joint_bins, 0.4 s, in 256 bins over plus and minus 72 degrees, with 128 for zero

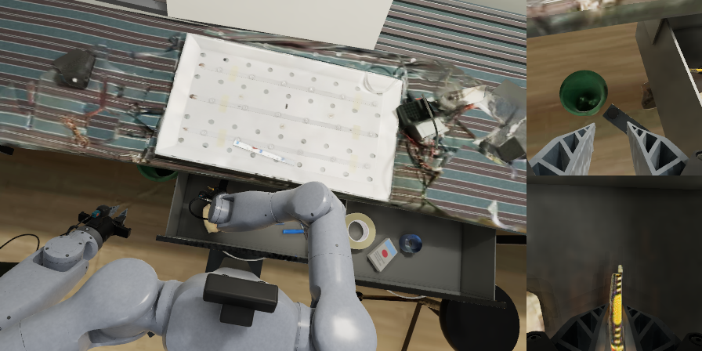R joints -26 -95 -45 -79 83 28 -35, 294 131 -196, 37 26 -89, 93 -15 34, 8. L joints 35 42 29 -136 -64 0 2, 156 371 10, 56 -8 -82, -14 -99 0, 24. Camera 147 26 1015, 19 -5 -98, 18 -98 8

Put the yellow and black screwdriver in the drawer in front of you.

124 125 126 137 126 126 132 79 128 128 128 128 128 128 128 78
